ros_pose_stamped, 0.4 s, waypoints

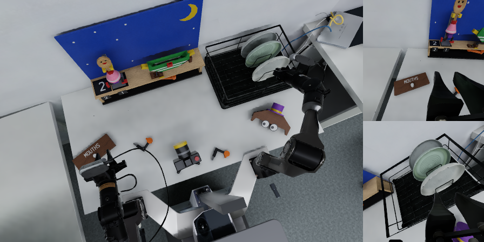R 333 -472 216, 69 -9 -72, -40 -88 -27, 32. L 215 307 266, 89 5 -45, 5 -100 -1, 31. Camera 23 72 1080, 26 -8 -96, -32 -95 0
right_pose: {position: {x: 0.3326, y: -0.4720, z: 0.2157}, orientation: {x: -0.895, y: 0.245, z: -0.369, w: 0.051}}
right_gripper: {position: 0.0321}
left_pose: {position: {x: 0.2148, y: 0.3067, z: 0.2659}, orientation: {x: -0.852, y: -0.019, z: -0.523, w: 0.017}}
left_gripper: {position: 0.0312}

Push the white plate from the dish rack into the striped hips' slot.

right_pose: {position: {x: 0.3454, y: -0.4549, z: 0.2061}, orientation: {x: -0.836, y: 0.341, z: -0.374, w: 0.213}}
right_gripper: {position: 0.0322}
left_pose: {position: {x: 0.2149, y: 0.3064, z: 0.2660}, orientation: {x: -0.852, y: -0.019, z: -0.523, w: 0.017}}
left_gripper: {position: 0.0315}
